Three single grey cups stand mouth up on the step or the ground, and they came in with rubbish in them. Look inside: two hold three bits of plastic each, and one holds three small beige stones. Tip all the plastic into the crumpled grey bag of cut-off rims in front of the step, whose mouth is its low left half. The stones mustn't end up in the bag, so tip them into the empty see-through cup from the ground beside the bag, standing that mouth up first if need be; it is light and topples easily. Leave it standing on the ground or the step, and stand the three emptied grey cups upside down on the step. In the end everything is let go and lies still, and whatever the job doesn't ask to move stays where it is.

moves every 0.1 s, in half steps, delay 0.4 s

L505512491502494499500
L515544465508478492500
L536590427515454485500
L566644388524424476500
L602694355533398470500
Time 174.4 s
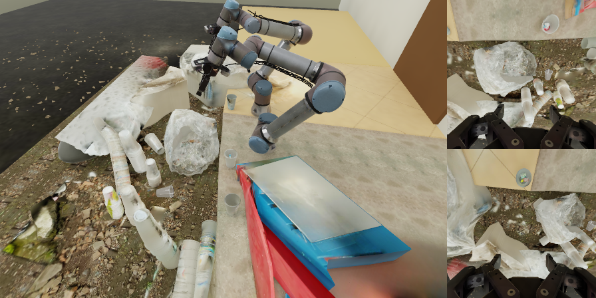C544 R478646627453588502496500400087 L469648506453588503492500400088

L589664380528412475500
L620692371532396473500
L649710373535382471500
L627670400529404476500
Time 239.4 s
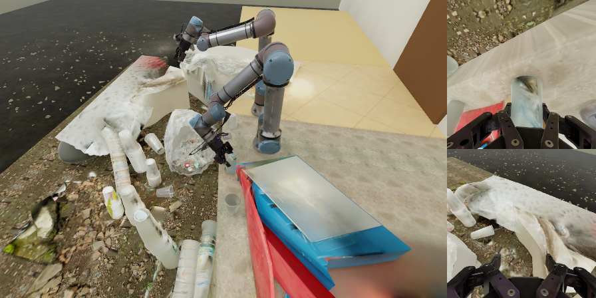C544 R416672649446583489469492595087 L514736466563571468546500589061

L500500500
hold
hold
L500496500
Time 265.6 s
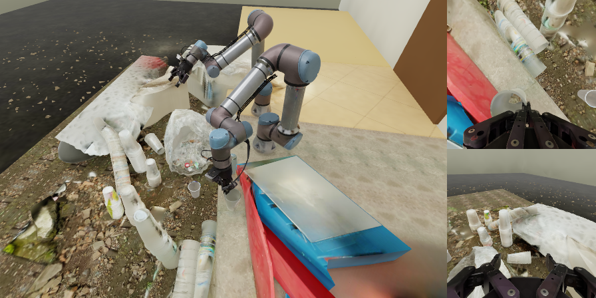C544 R419682584437562454439496579087 L504719404510599490426514566002

R647502352476462515500
R658500358476460515500
R662498372475460513500
R654496393479464512500
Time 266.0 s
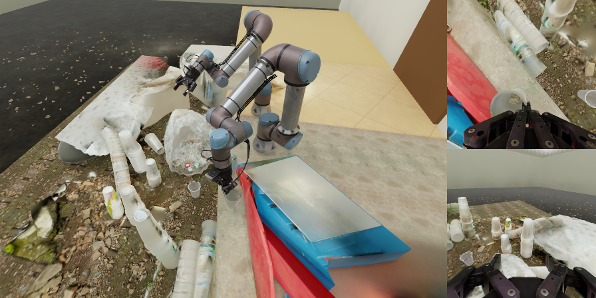C544 R433683560441552438427498568087 L504719404510599490426514566002

R632496418482470508500
R599496443485478506500
R565496465491486504500
R538498481495492502500
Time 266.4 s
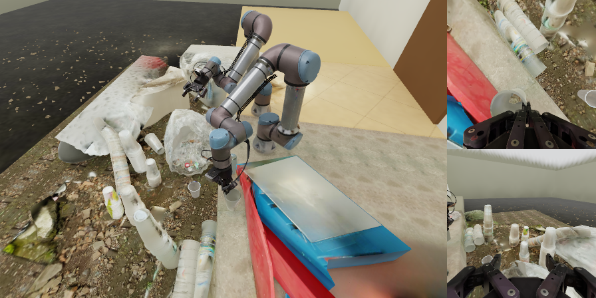C544 R450683543449542425417499556087 L504719404510599490426514566002

R519500489
R511500495
R505500498
hold
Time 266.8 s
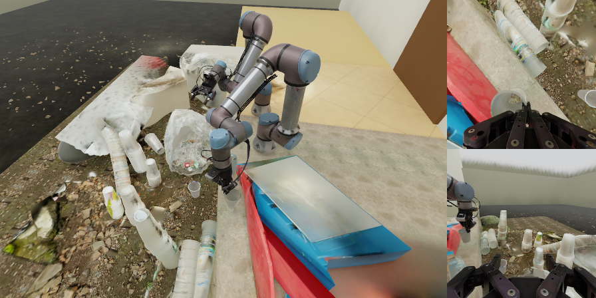C544 R463683535456535417412500547087 L504719404510599490426514566002

hold
hold
hold
L490500511504506500498
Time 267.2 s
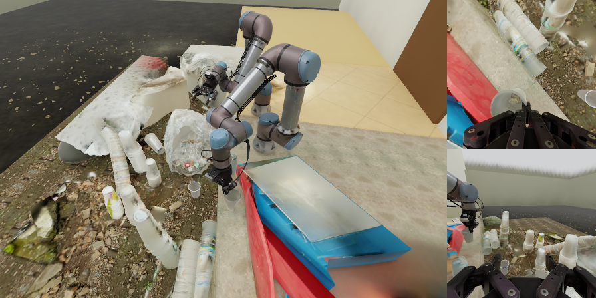C544 R465683534457534416411500546087 L504719404510599490426514566002

L463500540515518500498
L425498588530538500498
L383492646548560501498
L351480708566580501498
L376480679555568502498
L366462723568578505498
L365442765578586507498
